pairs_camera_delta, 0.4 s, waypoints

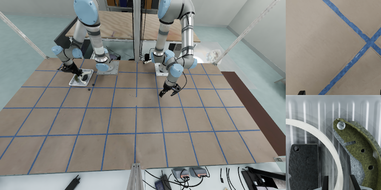R -725 -226 964, -6 49 87, -100 -5 -4, 28. L 198 -9 796, -6 50 86, -71 59 -39, 88. Camera 805, 6 -50 -86

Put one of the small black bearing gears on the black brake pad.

R: position x=+0 y=-9 z=-16 rotation rx=+0.0 ry=-0.1 rz=+0.1 grip=+10 | L: position x=+0 y=+0 z=+0 rotation rx=+0.1 ry=-0.1 rz=-0.1 grip=+1
